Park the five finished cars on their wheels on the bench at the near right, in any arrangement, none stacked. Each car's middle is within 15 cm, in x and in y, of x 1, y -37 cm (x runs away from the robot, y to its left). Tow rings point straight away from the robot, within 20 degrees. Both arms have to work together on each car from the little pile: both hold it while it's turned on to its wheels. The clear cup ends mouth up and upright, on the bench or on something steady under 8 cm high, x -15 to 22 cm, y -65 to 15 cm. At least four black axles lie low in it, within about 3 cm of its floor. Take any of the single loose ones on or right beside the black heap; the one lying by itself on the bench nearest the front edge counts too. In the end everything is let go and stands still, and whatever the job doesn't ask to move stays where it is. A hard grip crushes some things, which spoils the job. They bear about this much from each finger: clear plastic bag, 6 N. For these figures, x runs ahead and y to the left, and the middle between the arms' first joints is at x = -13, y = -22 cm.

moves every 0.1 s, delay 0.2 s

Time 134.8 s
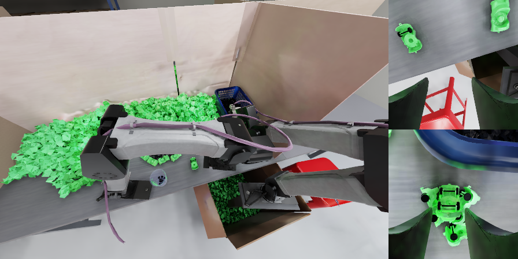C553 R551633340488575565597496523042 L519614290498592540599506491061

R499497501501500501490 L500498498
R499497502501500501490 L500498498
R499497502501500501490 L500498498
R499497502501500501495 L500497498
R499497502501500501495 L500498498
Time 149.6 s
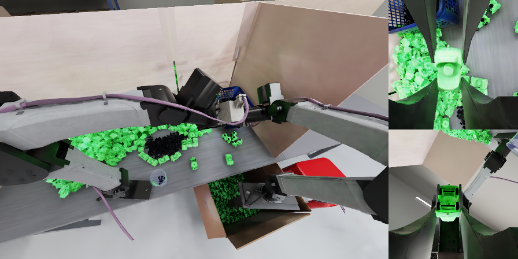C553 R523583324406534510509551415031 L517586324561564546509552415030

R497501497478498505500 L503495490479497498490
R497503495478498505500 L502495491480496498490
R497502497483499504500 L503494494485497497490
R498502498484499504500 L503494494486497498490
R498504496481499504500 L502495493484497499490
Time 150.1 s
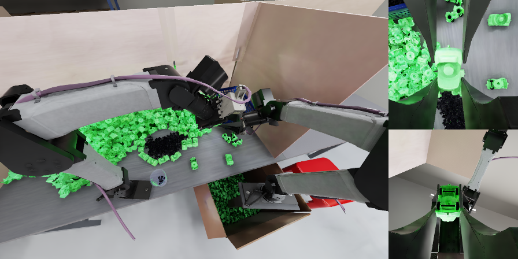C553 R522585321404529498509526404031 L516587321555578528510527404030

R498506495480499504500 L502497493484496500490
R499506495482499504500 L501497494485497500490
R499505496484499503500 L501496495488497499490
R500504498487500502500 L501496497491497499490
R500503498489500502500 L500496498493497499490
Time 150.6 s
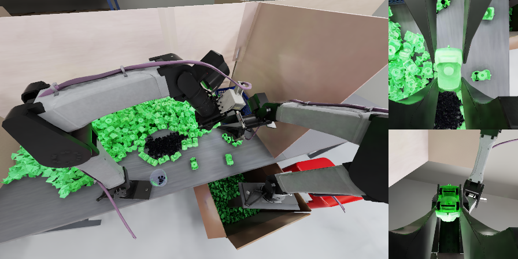C553 R521586319403524492511509401031 L515588319551585515512510401030

R500504498489500501500 L500496498493497499490
R500501498493500501500 L499495499496498499490
R500499498498500501500 L499494500500499499490
R500498498 L499494501
R501498498 L499494501
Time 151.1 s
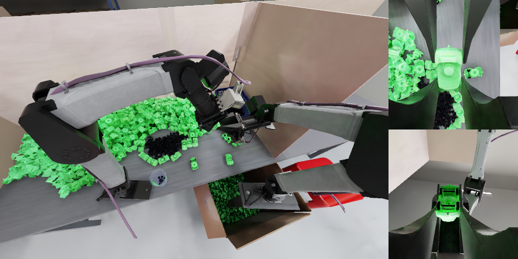C553 R521587318403522489512501401031 L515589317550586508513502401030

R501498498 L499494501
R501498498 L499494501
R501498498 L499494501
R501498498 L499494501
R501498498 L499494501
R500498499 L499494501
L500494501
L500495501
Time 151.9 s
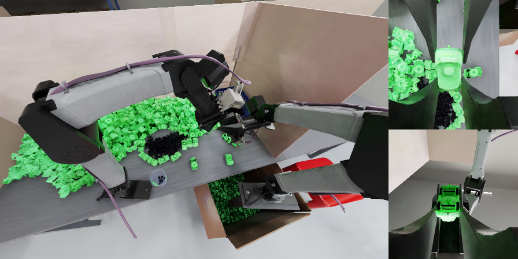C553 R521587318403522489511501401031 L515589317550586508513502401030

L500495501
L499496501
L499496501
L500496501
L499496501
L499496501
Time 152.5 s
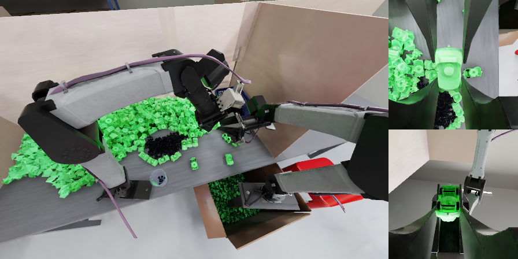C553 R521587318403522489511501401031 L515588317550586508513502401030

L499496501
L499496501
L499496501
L499496501
L499496501
L499496501
L499496501
L500497501
L500497501
R500501500500500500530 L499497501
R500501500500500500530 L500497501
R500500500500500500518 L500498500
L502501499
L503503498
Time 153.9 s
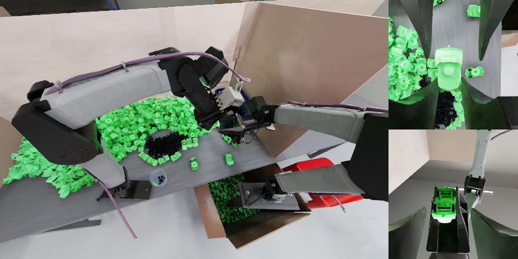C553 R521587318403521489511500401061 L514587318550586512515505401030

L503504498
L503504497
L503504497
R510498507509500499500 L503505498497501500490
R520498513518500498500 L503505498496500500490
R527494519525498494500 L503505498496500500490
R529491519531495489500 L503505498496501500490
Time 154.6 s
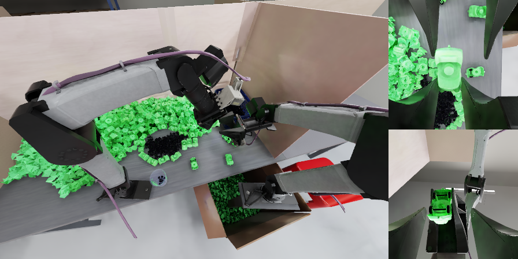C553 R522587317403522488511495401061 L514586318550586512515505401030

R523488514532494486500 L500506495497502500490
R518487511532493484500 L497505493497503500490
R515487509528494483500 L489508491497505500490
R515485509527495482500 L483513490497507501490
R516485509526495482500 L486526489497515503490
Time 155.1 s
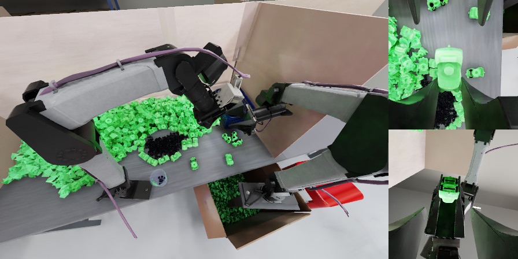C553 R530581321407537491516516403061 L513585319552585513517505402030

R517484510525496482500 L494536488496523504490
R517485511525496482500 L504543485496530505490
R517485511525496482500 L510544483495533505490
R517485510524495482500 L515542482496534504490
R517484509524495482500 L517544481496535505490
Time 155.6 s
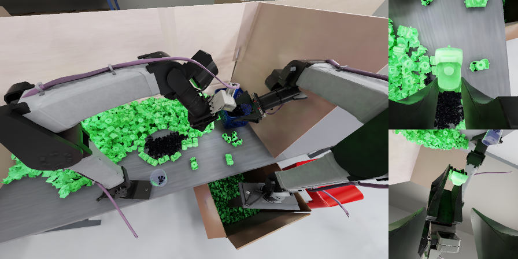C553 R535574325418557500528541413061 L509589317552585506497508400030

R515484509524494481500 L518542480496535504490
R514484508525494481500 L520539478497535503490
R514484508525494481500 L519538477496535503490
R513483506524493482500 L518537478496535503490
R513483507523494482500 L518536481496534502490
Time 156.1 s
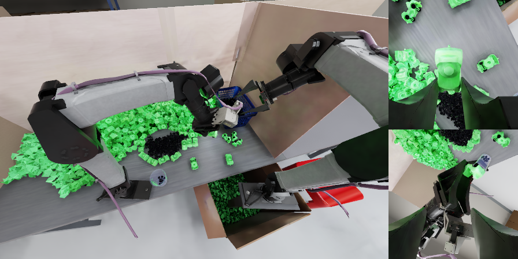C553 R539568328430570513542555428061 L513599314548587490463510408030

R514484507522494483500 L518536482497534502490
R514484507521495484500 L518536481496534502490
R514483508521495484500 L517536480496533502490
R512484507520495485500 L517537480496533501490
R511485506518496487500 L516537480496533501490
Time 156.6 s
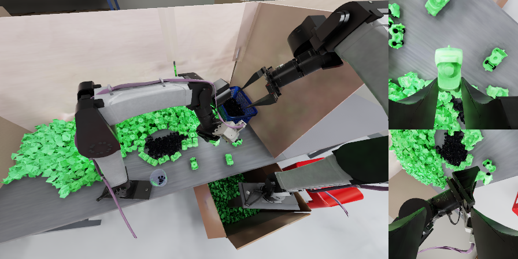C553 R542562330442577527557562446061 L517608312537590477433509427030

R510488505515497489505 L515537481496533502490
R509490505513497491505 L515538481496532503490
R507491505510498493500 L513539482496531503490
R506492505508499495500 L511539483496530504490
R504492504507499496500 L509541484495528505490
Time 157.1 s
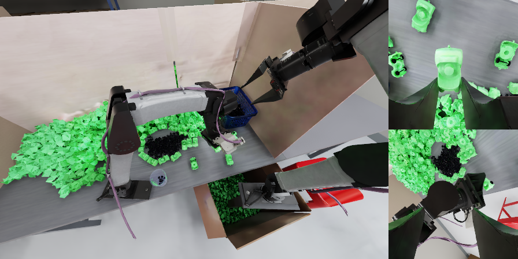C553 R544559331448578534564562455065 L520616310526592469413508451030

R504493504506499496500 L508543484495527505490
R503493504506499496500 L505545484495521504490
R503493504506499497500 L502543484494515504490
R503494504506499497500 L499539484494511505490
R503494504506499497500 L495540484493508506490
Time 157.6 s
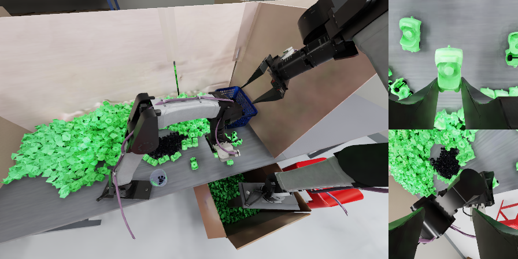C553 R545559331449578535565562457065 L522625309513593465403505477030

R503494504505499497500 L495538483493507507490
R503494503505500497500 L494537483492505507490
R503494503505500497500 L494537483492504506490
R503494503505500497500 L494537484492503505490
R503494503505500497500 L493537483492503506490
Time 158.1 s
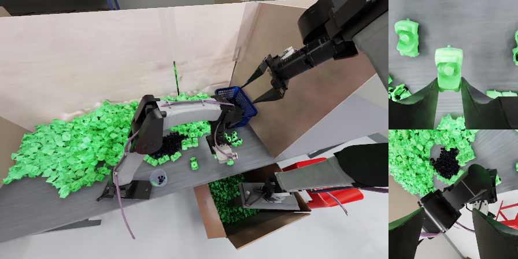C553 R545559331449578535566562457065 L523629310511593465402505482030

R503494503505500497500 L492533483492503506490
R503494503505499498500 L492530483492503506490
R503493503505499498500 L492529482492503507490
R502493503505499499500 L493527484492502506490
R502494503504500499500 L493526486492502505490
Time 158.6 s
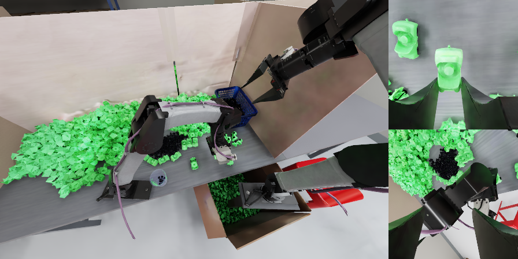C553 R545559331450579536566561457065 L524631310512593465402506482030

R502495502504500499500 L493526485492502505490
R502495502504500499500 L493526485492502506490
R502495502504500499500 L493526484492502506490
R502496502503500499500 L494526484492502506490
R502496502503500499500 L494526485492502505490
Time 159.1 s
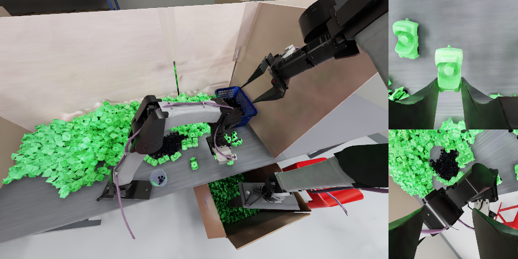C553 R545558331450578537566562458065 L524631310512593465402506482030

R502496502 L494526485492502505490
R502496502 L493526485492503506490
R502496502 L493526484492503506490
R502496502 L494526485492502505490
R502496502 L494526485492502505490
R502496502 L494526484492502505490
R502497502 L493526484492502506490
R502498501 L493526484492503506490
L493526484492503506490
L494526485492502505490
L494526485492502505490
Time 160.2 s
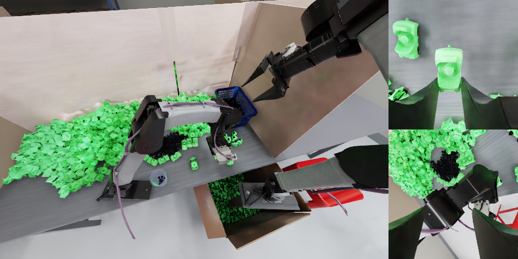C553 R545557332450578539567563460065 L524631310512593465402506482030

L493526485492502506490
L493526484492502506490
L494526484492502505490
L494526485492502505490
L493526484492503506490
L493526484492503506490
L494526485492502505490
L494526485492502505490
L493526484492502506490
L492530481489502506490
L491534479485502505490
L489541477482502506490
L486547475480503507490
L485548478481502507490
L485546480484501507490
L488541482487501506490
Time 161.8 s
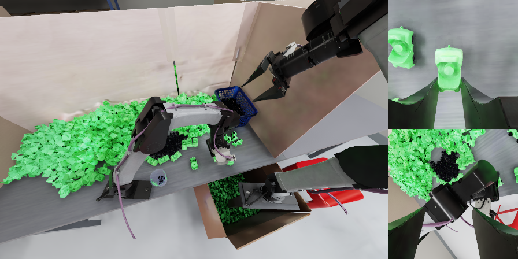C553 R545557332450578539567563460065 L523636308510591459402503483030

L490538483489501505490
L491533483489501504490
L490529483489501505490
L490526483489501505527
L491525484490501504527
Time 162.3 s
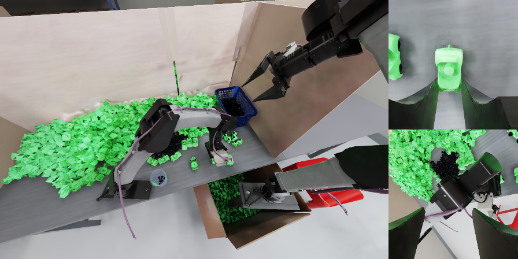C553 R545557332450578539567563460065 L522642307508589456401500483030

L492524484490501504522
L491525484490501504500
L491525484490501504500
L491525484490501504500
L490524484490501504500
L490524484490500504500
L490524484490500504500
L495518486491500502500
L499511489493501501500
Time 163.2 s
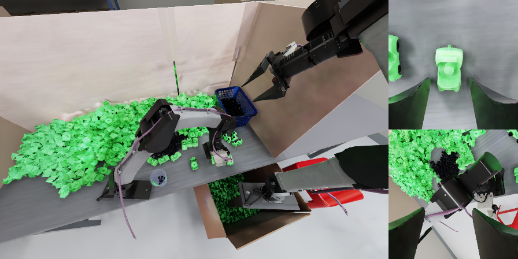C553 R545557332450578539567563460065 L522643307508589455401500483056

R500502495501500498500 L500499489493501500500
R499504490501500497500 L502488490494501498500
R498500481507500496500 L501477491494498499500
R495499475511499496500 L499468491493496500500
R495496471515499495500 L499469491492490501500
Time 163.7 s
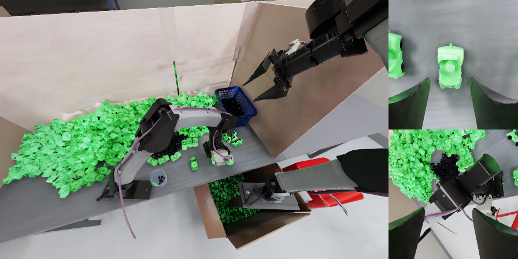C553 R546556331452577543568563463065 L522640307508589454402500483056

R495494470517500495500 L498475490491484501500
R495496474515500496500 L498487489490478502500
R495499479513500496500 L499494489490474503500
R494501487509499497500 L500500489489472503500
R493501493506498497500 L499503488488471504500
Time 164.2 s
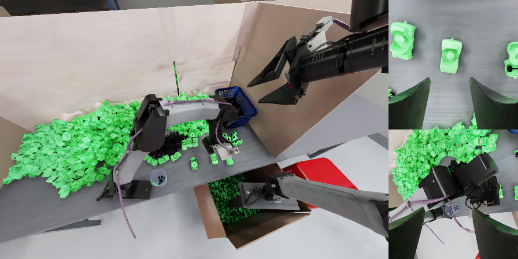C553 R542547318451561562572569489065 L522629308515588455405500468056

R496506499 L499504489488470504500
R498510502497501498500 L498503490489470504500
R499512505496501498500 L498503490490470503495
R498512504496501499500 L498504490490471503495
R497512504495501499500 L498505489490472504500
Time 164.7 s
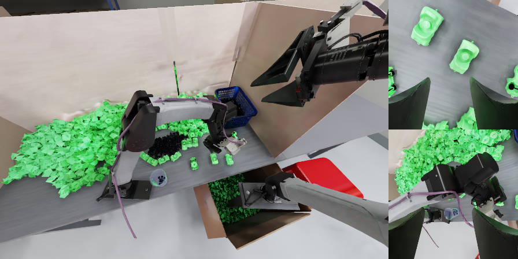C553 R541543313450553569572569500065 L526628310533587463423502436055

R497513504495500499500 L498507488490473504500
R497513503495500499500 L499508486491473504500
R497513503495500499500 L500508483491474504500
R497513503495500499500 L501508485492474504500
R497513503495500499500 L501509485492474503500
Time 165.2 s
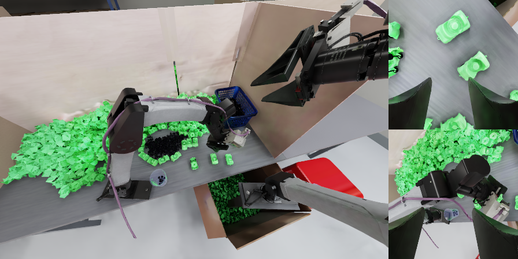C553 R541543313450552569573569500065 L530626313548584477452503413051

R497513503495500499500 L500510488492474503500
R498511503496500499500 L498510490492474503500
R498508503497501499500 L499510491493474503494
R499505502 L500510491493474503494
R500503501 L501513492494474503500
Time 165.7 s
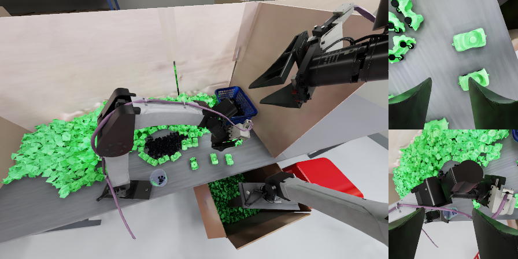C553 R541545314450555567573568499065 L534624315557582494485502401050

R500503502 L502516493494473503500
R500503501 L505516496495474502500
R500503501 L508514499496474501500
R500503501 L510517500496476501500
R500503501 L512519501496477501500
